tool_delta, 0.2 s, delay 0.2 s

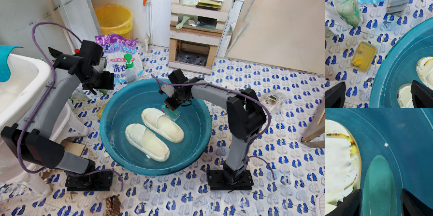R 47 740 542, -33 90 28, 63 -1 78, 41. L -245 563 513, 0 87 50, 100 -1 1, 69. Camera 855, 1 82 57, 100 -1 0

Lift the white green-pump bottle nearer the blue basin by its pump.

R537494429496525505501 L548524530493523508499
